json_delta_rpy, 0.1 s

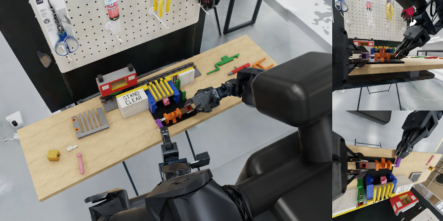R 465 -46 138, 39 50 -77, 89 0 45, 22. L 416 94 136, 96 -25 -9, -10 0 -100, 14. Camera -75 335 1080, 50 -26 -83, -45 -89 0

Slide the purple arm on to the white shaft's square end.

{"right": {"grip": 0.00}, "left": {"position": {"x": -0.3, "y": -1.8, "z": -0.2}, "grip": 0.00}}
